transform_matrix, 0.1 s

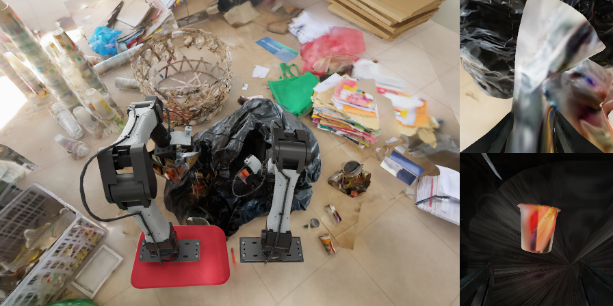R 337 -142 104, 33 36 -87, 71 -70 -2, 76. L 331 178 340, 1 -17 -99, -100 -9 1, 36. Camera -110 -32 1089, 51 0 -86, -1 -100 0
right matrix: 0.620 0.710 0.334 0.337 0.613 -0.704 0.359 -0.142 0.490 -0.018 -0.872 0.104; gripper: 0.076
left matrix: 0.089 -0.996 0.010 0.331 -0.982 -0.090 -0.167 0.178 0.167 0.005 -0.986 0.340; gripper: 0.036

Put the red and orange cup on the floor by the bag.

right matrix: 0.643 0.678 0.358 0.351 0.585 -0.735 0.343 -0.134 0.495 -0.011 -0.869 0.082; gripper: 0.077
left matrix: 0.090 -0.996 0.011 0.331 -0.982 -0.090 -0.167 0.178 0.167 0.005 -0.986 0.340; gripper: 0.029
